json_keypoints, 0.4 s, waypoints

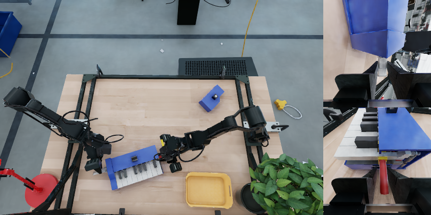R -113 20 15, -24 70 -68, 95 31 -1, 21. L -180 308 50, -73 -24 -63, -60 -20 77, 20. Camera -293 -2 1013, 42 2 -91, 1 -100 -2
{"right": {"points": [-84.5, -63.7, 96.1, -132.1, 13.7, 15.2, -93.6, 26.5, 14.9]}, "left": {"points": [-92.1, 336.5, 126.2, -192.2, 303.6, 65.4, -168.3, 311.5, 34.7]}}

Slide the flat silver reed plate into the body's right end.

{"right": {"points": [-81.6, -73.6, 98.9, -134.0, 3.6, 19.4, -86.8, 19.3, 19.0]}, "left": {"points": [-92.2, 336.3, 126.1, -188.5, 304.9, 60.4, -172.3, 310.2, 39.6]}}
